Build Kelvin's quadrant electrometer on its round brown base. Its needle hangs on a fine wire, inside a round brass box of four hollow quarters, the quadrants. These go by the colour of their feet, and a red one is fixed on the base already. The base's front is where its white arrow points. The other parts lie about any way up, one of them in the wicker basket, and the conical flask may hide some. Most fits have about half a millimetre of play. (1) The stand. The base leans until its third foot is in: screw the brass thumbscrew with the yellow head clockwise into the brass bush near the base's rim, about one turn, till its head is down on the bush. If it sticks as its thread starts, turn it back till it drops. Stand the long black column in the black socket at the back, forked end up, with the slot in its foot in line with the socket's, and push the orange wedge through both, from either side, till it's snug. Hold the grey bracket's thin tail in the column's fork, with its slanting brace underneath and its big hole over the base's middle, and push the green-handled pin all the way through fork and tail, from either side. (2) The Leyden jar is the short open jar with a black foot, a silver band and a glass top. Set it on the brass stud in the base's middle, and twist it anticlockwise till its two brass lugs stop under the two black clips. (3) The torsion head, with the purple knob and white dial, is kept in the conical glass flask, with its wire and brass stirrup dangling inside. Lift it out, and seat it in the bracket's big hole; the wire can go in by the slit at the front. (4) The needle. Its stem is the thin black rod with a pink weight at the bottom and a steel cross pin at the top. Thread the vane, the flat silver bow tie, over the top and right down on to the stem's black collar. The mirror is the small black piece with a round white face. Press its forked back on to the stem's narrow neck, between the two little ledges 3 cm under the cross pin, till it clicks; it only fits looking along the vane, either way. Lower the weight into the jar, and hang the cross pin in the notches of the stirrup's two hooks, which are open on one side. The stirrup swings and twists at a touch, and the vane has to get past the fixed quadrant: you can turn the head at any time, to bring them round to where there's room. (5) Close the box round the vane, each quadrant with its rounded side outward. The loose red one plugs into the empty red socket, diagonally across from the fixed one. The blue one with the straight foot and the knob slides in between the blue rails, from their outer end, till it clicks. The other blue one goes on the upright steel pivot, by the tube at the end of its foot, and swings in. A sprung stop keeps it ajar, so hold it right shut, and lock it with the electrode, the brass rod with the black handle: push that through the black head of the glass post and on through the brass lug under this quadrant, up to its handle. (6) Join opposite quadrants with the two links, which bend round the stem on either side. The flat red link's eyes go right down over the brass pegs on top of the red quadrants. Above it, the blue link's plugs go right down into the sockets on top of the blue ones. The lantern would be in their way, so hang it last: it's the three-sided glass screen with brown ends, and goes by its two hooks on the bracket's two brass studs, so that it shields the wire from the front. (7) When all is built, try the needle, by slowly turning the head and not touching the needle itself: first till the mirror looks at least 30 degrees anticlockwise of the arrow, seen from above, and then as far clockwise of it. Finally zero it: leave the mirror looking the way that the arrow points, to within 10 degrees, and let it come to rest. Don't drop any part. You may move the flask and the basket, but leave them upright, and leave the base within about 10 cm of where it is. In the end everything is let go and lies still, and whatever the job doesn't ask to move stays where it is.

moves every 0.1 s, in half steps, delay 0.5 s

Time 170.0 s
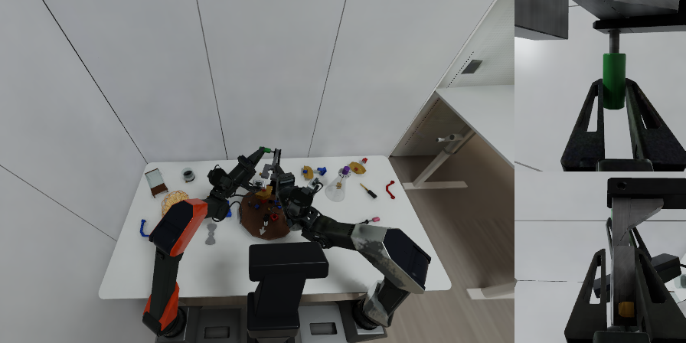C552 R512639361475500597500600500019 L502640382569467565512593534016

L519502491
L519502491
L519502491
L519502491
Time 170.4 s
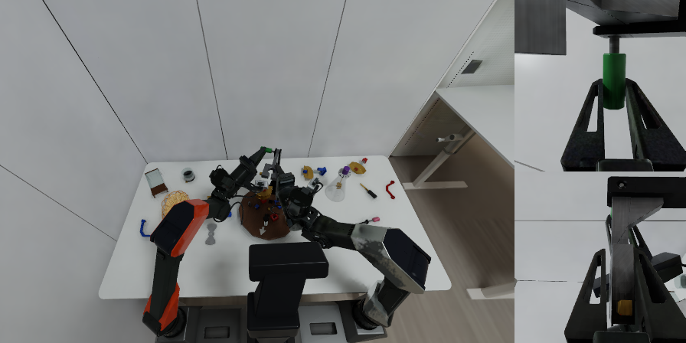C552 R512639361475500597500600500019 L503640382567467566511593535016

L519502491
L519502491
L519502491
L519502491
L519502491
L519502491
L519502491
L519502491
L518500493500502502490
L518500495500500502490
L512498497
L504496498
L500496498
L498496500
L502498496
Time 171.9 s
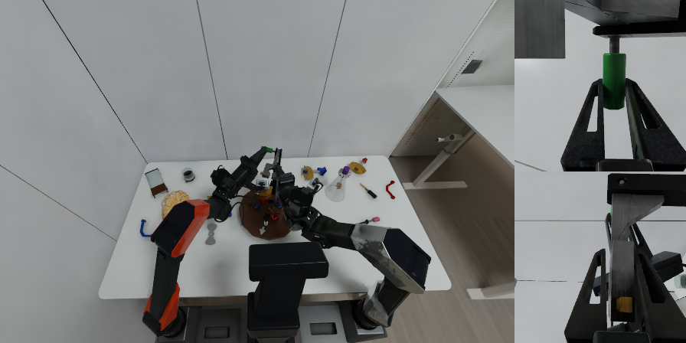C552 R512639361475500597500600500019 L504640382566468567510593535016

L504498494
L504500494
L506504494
L506504498
